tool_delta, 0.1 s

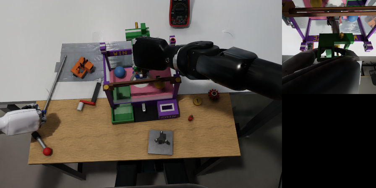R -1 640 398, -5 81 59, -100 0 -8, 15, tips -6 91 167, -6 133 175, -16 97 119, -34 98 119, -51 98 109. L -362 795 290, 4 64 77, 96 20 -21, 31, tips -14 92 170, -15 148 177, 1 103 122, 22 107 121, 38 110 118. Camera 872, -3 92 40, 100 3 0

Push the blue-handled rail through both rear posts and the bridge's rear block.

R504500505500500499485t500500500m500500500r500500500 L500500500500500500504t500501500i500499500m500500500
